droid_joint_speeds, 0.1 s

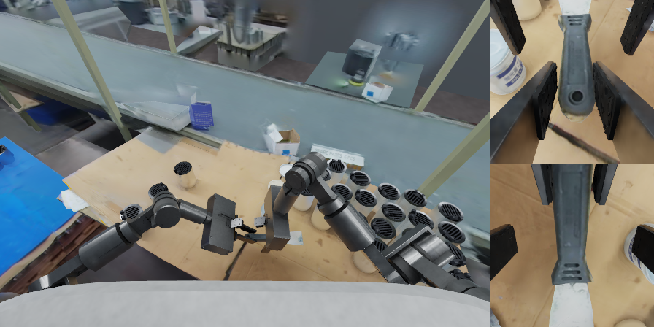R joints 139 -93 -128 -77 37 109 -43, 398 -63 134, 1 18 -98, 100 -2 0, 92. L joints -104 -87 144 -97 -43 62 40, 398 -19 132, -1 -76 -65, -100 2 0, 26. Torso joints 357. Base. Head 0 48. Camera 60 1 875, 66 0 -75, 0 -100 0

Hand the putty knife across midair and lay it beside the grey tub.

[0.00, 0.00, 0.00, 0.00, 0.00, 0.00, 0.00, 0.00, 0.00, 0.00, 0.00, 0.00, 0.00, 0.00, 0.00, 0.89, 0.000, 0.000, 0.000, 0.00, 0.00, 0.00]
